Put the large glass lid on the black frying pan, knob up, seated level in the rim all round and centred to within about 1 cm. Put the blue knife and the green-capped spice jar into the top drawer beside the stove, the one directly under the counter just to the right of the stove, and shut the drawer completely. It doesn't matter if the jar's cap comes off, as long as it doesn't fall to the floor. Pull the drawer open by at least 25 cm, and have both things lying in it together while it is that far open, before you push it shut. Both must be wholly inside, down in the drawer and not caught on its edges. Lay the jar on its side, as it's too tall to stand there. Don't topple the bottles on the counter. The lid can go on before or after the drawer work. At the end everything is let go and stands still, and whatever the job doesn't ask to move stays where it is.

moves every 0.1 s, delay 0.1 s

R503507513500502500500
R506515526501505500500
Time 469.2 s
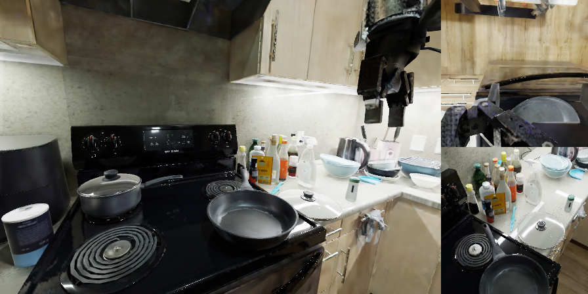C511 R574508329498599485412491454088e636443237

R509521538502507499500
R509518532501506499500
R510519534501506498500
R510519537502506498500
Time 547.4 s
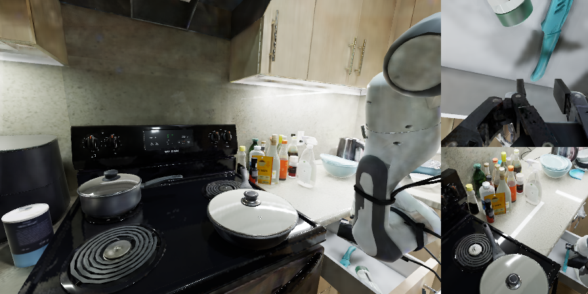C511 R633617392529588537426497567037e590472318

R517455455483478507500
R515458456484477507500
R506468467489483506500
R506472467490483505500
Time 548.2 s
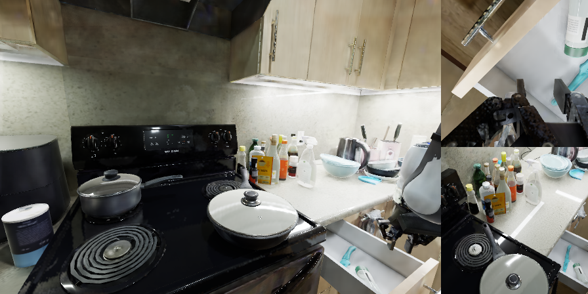C511 R645604368512598513405507530037e623448301

R515488468491484503464
R513493466490483503464
R510495471492486502468
R513497469492485502478
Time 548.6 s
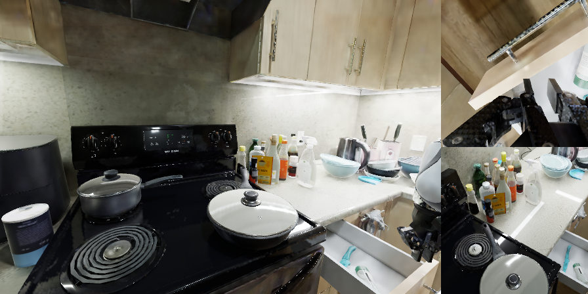C511 R650603360508600505402507516017e629446295

R516499465490484502489
R513498471492486502500
R514502471491485502500
R515507471489482502500
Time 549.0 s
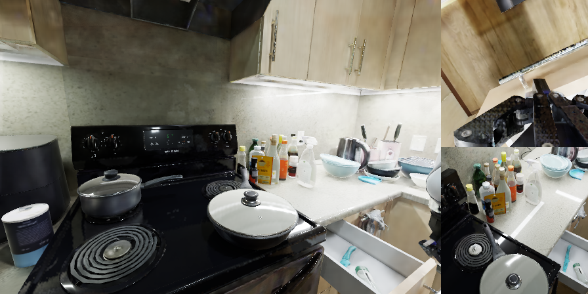C511 R654605349506600495400506498000e631445294

R514519473491485502500
R514530478494489501500
R513537482496493500500
R510538491499495499500
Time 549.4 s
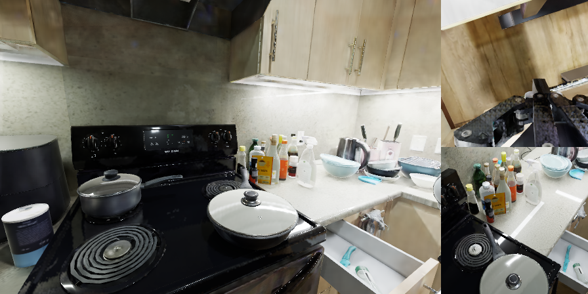C511 R657610341505599487401503487000e633447297

R508536499501497499500
R507530505502498499500
R507525509
R507520510
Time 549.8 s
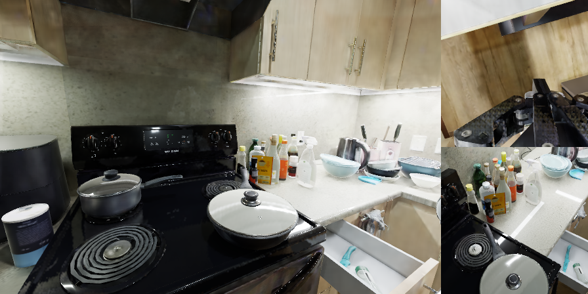C511 R658621337506599485401503484000e634453307

R505516511
R504514511
R503513511
R503512511
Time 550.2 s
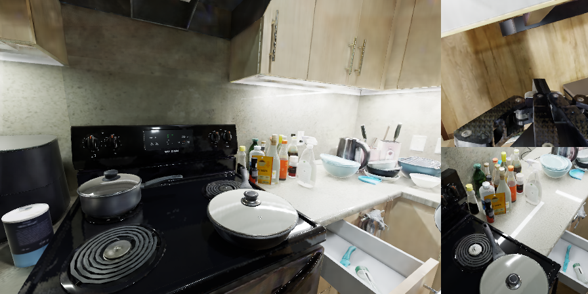C511 R658624337506599484401504484000e635456312

R503512510
R503509510
R502506510
R502504510503500501500
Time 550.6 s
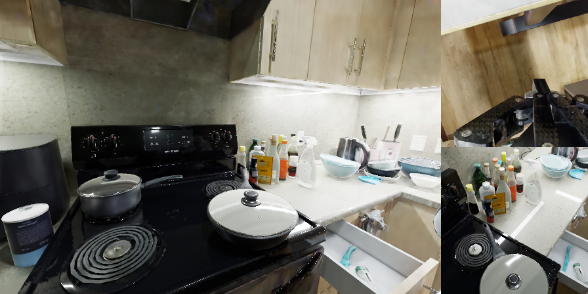C511 R659627337506599484402504483000e636459315

R501502511503500501500
R502501510503500500500
R502501510503500500500
R502501508
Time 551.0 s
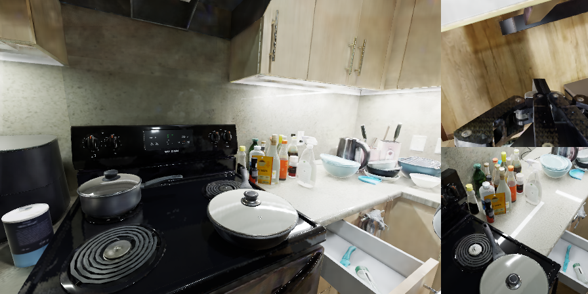C511 R659628338506599485401504483000e636459315

R501501505
R500501502
hold
hold
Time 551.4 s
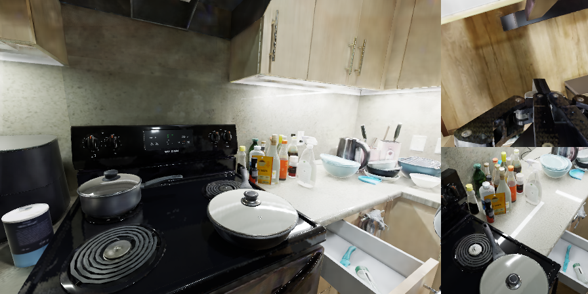C511 R659628340506599487402504483000e637459315

hold
hold
hold
hold
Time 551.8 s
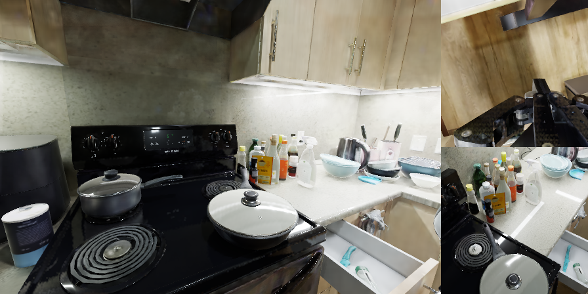C511 R659628340506599487401504483000e638460315

R493500514503500503500
R486501528507500505500
R482502538510500507500
R482502541511500508500
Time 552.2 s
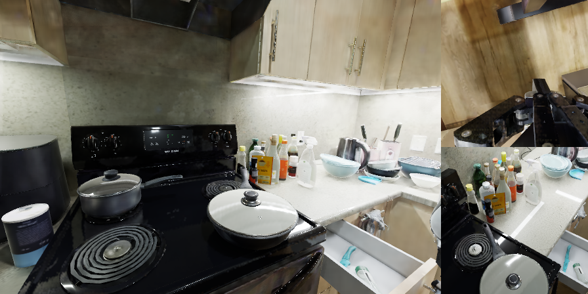C511 R655628346502600492401501483000e640460315

R482504542511501508500
R480504548512500508500
R478504552513499509500
R477504555513499509500
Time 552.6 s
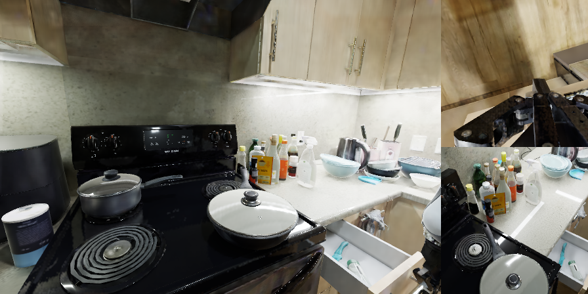C511 R651628355496600501401496485000e647462315

R477505554513499509500
R477505554513499508500
R477505554513499508500
R478505553513499508500
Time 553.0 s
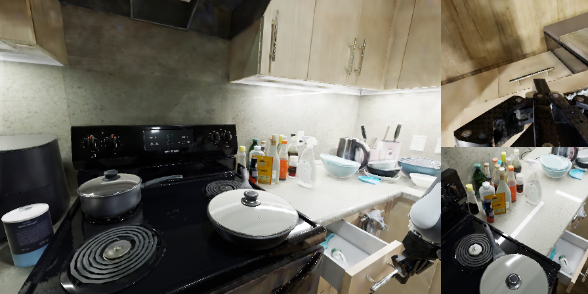C511 R644629368487598513402489484000e655466316

R478505553513498509500
R478506553513498509500
R478506553513498509500
R477506554514498508500
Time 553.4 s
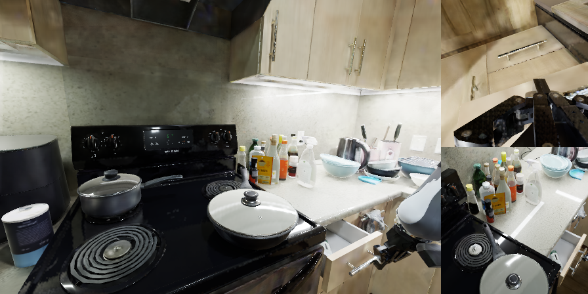C511 R637629383478594525403482483000e663474318

R477506555514498508500
R477505554514498508500
R476505555514498508500
R476505555514499508500
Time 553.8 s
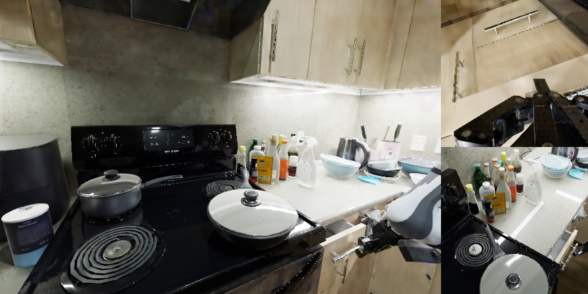C511 R631630394472589535405477481000e669483319

R479505549512499507500
R481504544509499505500
R483503539506498502500
R485502535504498500500
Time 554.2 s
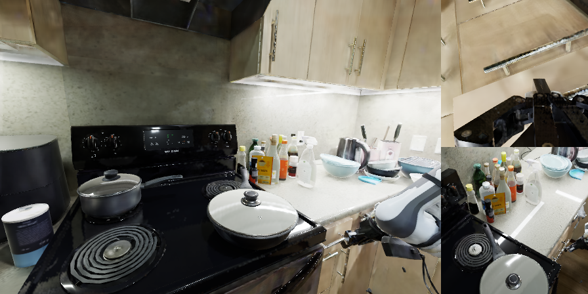C511 R625631407465583544406472480000e673493322

R486501531503497499500
R487501528502497499500
R490501521
R492501518
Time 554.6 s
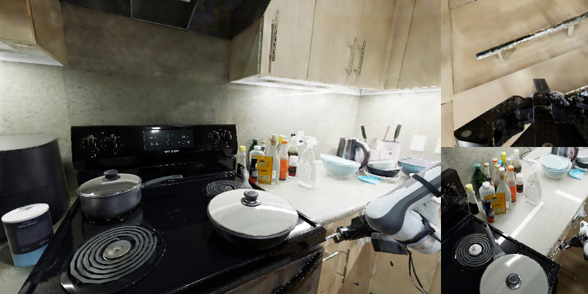C511 R623631413465582546407472478000e672496324

R493501516
R493501515
R493501515
R491500516
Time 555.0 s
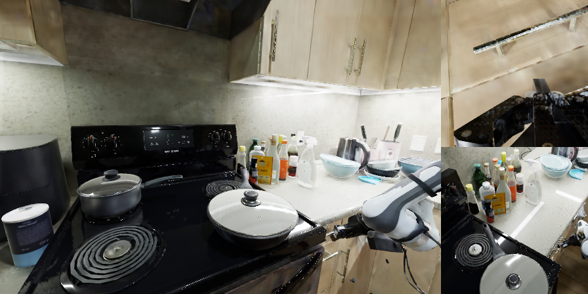C511 R622631416464581546407472477000e671497325

R490499518
R490498517
R490498517
R490497516
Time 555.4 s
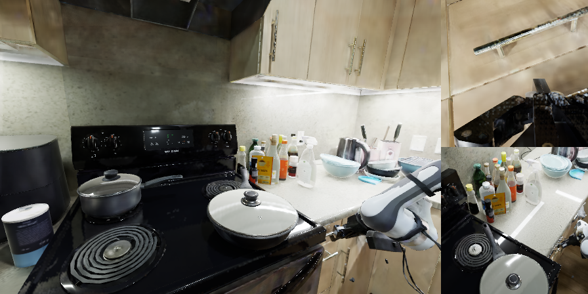C511 R622632416464582545407472478000e671498325

R490496516
R490496515
R490496515
R490496515
R490496515
R497491503
R503486490
R508482480
R515470465498498495500
R521461452495497491500
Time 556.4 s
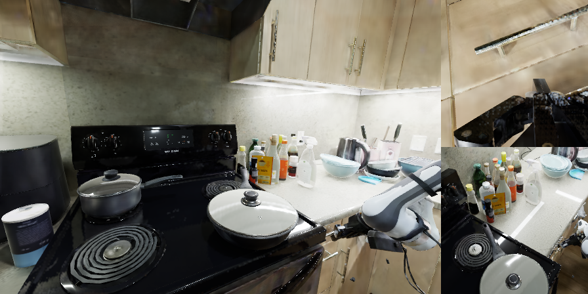C511 R624630415464581546407471479000e671494323

R524451444492495487500
R525444441490495485500
R526441438487495483540
R520457448488497486540
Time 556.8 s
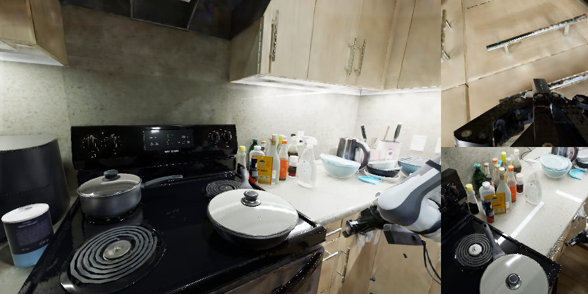C511 R629618407469585543405478476002e669481317

R521456447487498486540
R521455446487498486540
R523450443486497485540
R520461452489498488540
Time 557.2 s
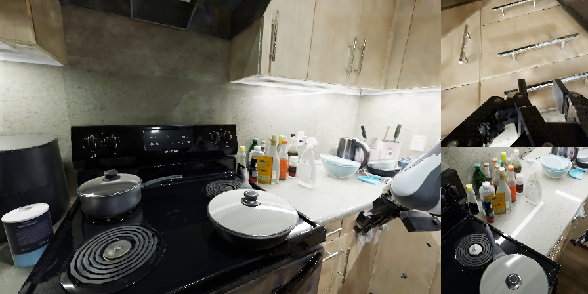C511 R634604396479592534404488475043e659462307

R516475461492499491540
R509489471494500494535
R504498478495500496525
R501500483495500498515
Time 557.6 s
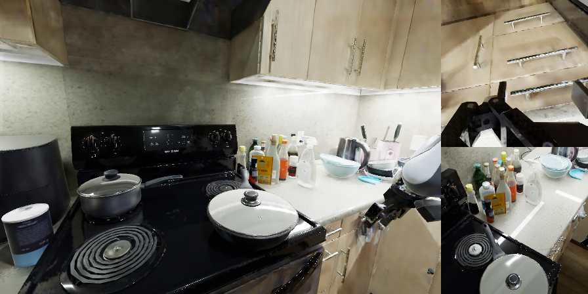C511 R638597390485594531404493474078e653453299

R501500486495500498505
R502499490497500498500
R502498494
R501498497
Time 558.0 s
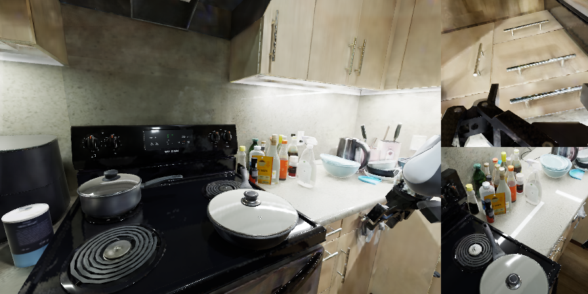C511 R638598386486595528403493476088e651452298

hold
hold
hold
hold
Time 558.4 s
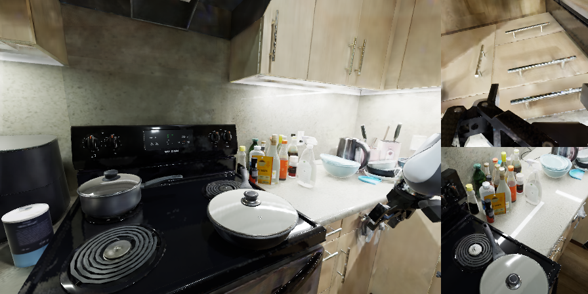C511 R638597386487595527403494475088e650451297

hold
hold
hold
hold
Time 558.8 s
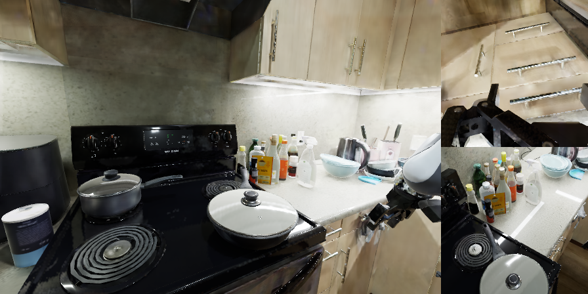C511 R638597386487595527403494475088e650451297

hold
hold
hold
R499501501
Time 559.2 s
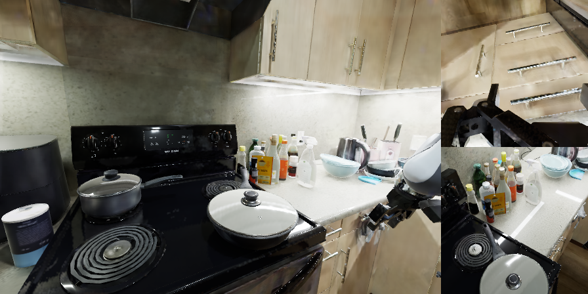C511 R639597386487595527403494475088e650451297

R499501501
R499501501
R499501501
hold
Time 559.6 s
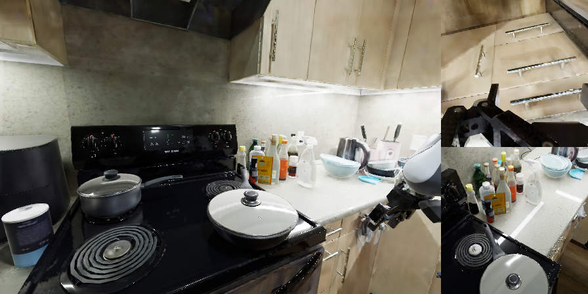C511 R638597385487595527403494475088e650451297

R500500502
R500499502
R500499502
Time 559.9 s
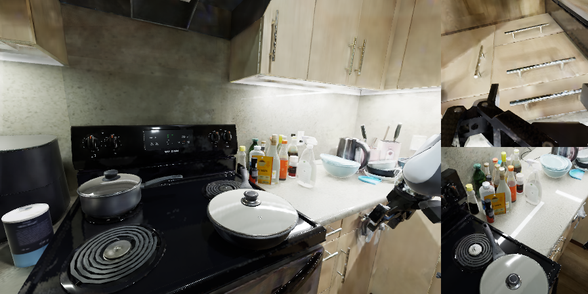C511 R638598385487595527403494475088e650451297

R500499502
R500499502
done
